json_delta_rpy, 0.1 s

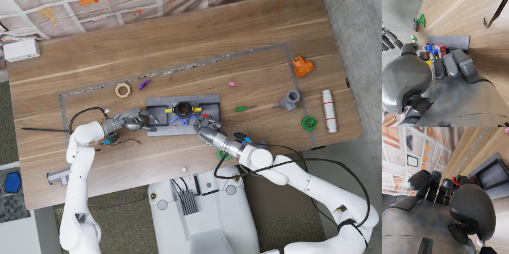R 514 -84 169, 92 -8 -38, -18 -96 -23, 13, tips -43 -148 235, -43 -169 235, -11 -127 172, 11 -127 167, 23 -134 139. L 524 114 124, -63 -69 -36, 67 -25 -70, 36, tips -74 142 220, -73 189 222, -32 148 127, -13 151 125, 2 166 111. Camera 290 20 1384, 16 -3 -99, -21 -98 0

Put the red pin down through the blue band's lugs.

{"right": {"position": {"x": 0.6, "y": 9.4, "z": -2.0}, "rotation": {"roll": -1.2, "pitch": -2.1, "yaw": 3.2}, "grip": 0.00}, "left": {"grip": 0.40}}
